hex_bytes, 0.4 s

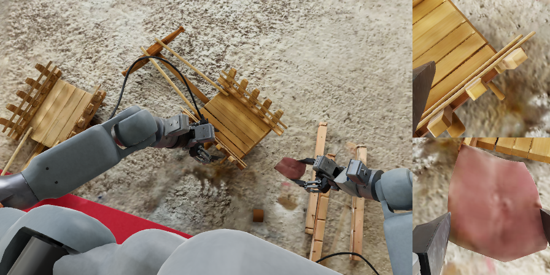R 267 1016 203, -60 75 30, 45 0 89, 61. L 37 978 273, 68 73 7, 11 0 -99, 80. Camera 1196, 0 96 29, 100 0 0

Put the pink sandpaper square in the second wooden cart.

C587DAB99AFC7F34ACCD37FE802801800800800366
